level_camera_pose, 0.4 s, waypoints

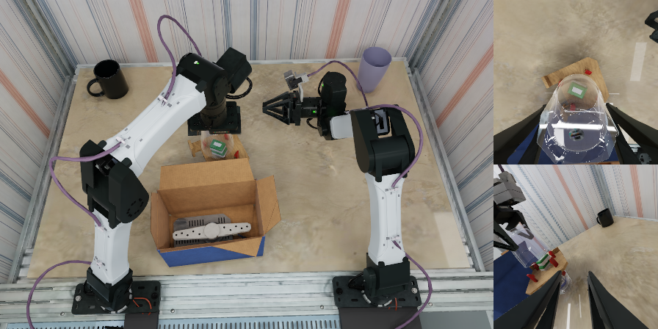R 48 804 635, -100 2 2, 3 50 86, 33. L -80 734 513, -3 97 23, 100 2 5, 71. Camera 936, -1 87 50, 100 1 0
R512701409400502502503550586033 L480684378497597523600502505071

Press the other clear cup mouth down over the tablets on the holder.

R512701409400502502503550586034 L482687379496597524600503505050
